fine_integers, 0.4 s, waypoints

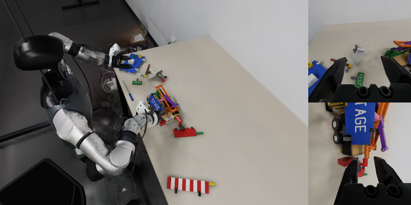R 355 -102 97, 71 37 -59, 61 8 79, 26. L 323 232 166, 93 -19 -32, -21 -98 -1, 63. Camera 117 -545 792, 26 58 -77, 92 -40 0
35466,-10200,9665,15211,19922,11493,2590,32268,23211,16644,24487,-2628,17562,6336

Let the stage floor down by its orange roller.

35787,-10183,10105,15052,19842,11622,2618,32270,23214,16660,24551,-2749,17542,6248
